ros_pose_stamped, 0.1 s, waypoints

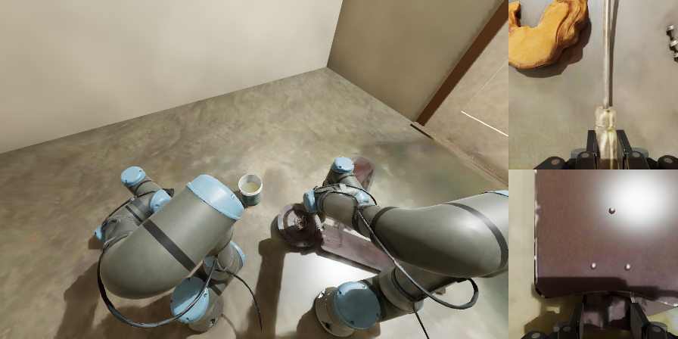R 430 -272 41, 0 0 -100, -70 -71 0, 46. L 337 481 91, 1 0 -100, -100 -6 -1, 21. Camera -75 33 944, 63 4 -78, 3 -100 -2
right_pose: {position: {x: 0.4299, y: -0.2723, z: 0.0406}, orientation: {x: 0.926, y: -0.378, z: 0.000, w: 0.002}}
right_gripper: {position: 0.0458}
left_pose: {position: {x: 0.3373, y: 0.4813, z: 0.0914}, orientation: {x: -0.727, y: 0.687, z: -0.003, w: 0.001}}
left_gripper: {position: 0.0208}

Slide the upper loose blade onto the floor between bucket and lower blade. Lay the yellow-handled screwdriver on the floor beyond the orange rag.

right_pose: {position: {x: 0.4337, y: -0.2697, z: 0.0401}, orientation: {x: 0.926, y: -0.378, z: 0.000, w: 0.002}}
right_gripper: {position: 0.0055}
left_pose: {position: {x: 0.3471, y: 0.4807, z: 0.0917}, orientation: {x: -0.727, y: 0.687, z: -0.002, w: 0.000}}
left_gripper: {position: 0.0000}
